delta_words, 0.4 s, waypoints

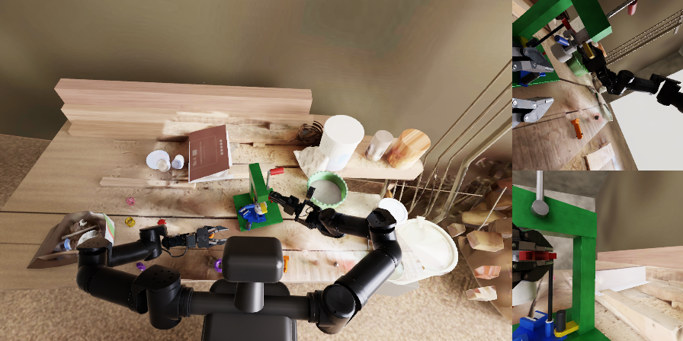R 95 1096 601, -86 -1 50, 0 100 2, 12. L -109 1127 426, 97 15 19, 10 45 -89, 36. Camera 1276, 2 83 56, 100 -2 0

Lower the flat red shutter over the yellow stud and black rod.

R left 1 down 10 near 2 tipnear 1 close 12 L right 0 open 1
